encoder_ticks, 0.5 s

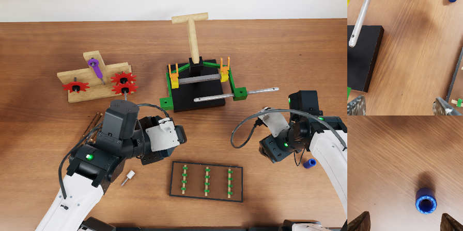R joints -1 81 50 -51 -11 -33, 251 -218 77, 13 19 -97, 55 -83 -9, 51. L joints -22 62 48 -33 27 45, 247 60 197, 38 -66 -65, -93 -28 -25, 49. Camera 25 41 881, 37 2 -93, 0 -100 -2
2033,2973,2612,1468,1919,1672,51,1796,2754,2595,1671,2359,2563,49

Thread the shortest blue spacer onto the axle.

2024,2980,2612,1469,2022,1673,51,1796,2754,2595,1671,2359,2563,48
